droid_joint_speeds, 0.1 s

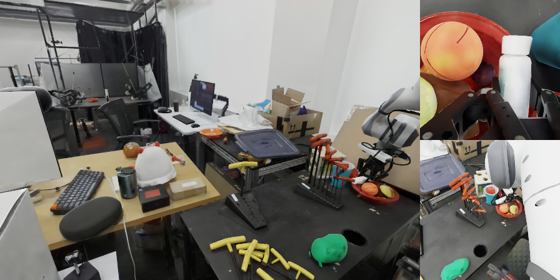R joints -48 68 -12 -75 41 137 29, 422 -553 65, 23 17 -96, 89 -43 14, 35. Camera 251 600 611, 71 -61 -36, -65 -76 1

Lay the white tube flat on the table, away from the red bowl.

[0.01, -0.45, -0.09, -0.38, -0.05, -0.11, -0.04, 1.00]
